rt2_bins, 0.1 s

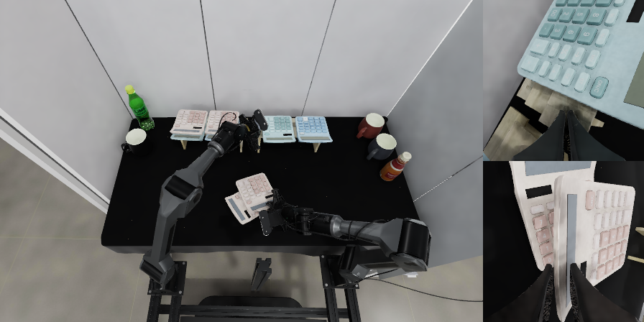R 201 -65 85, 50 35 -79, 77 23 59, 14. L 494 -33 132, 51 -44 -74, -85 -40 -35, 0. Camera -128 41 985, 50 -1 -87, -3 -100 -1

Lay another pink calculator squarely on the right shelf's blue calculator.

0 132 117 141 126 127 123 255 128 128 128 128 128 128 255
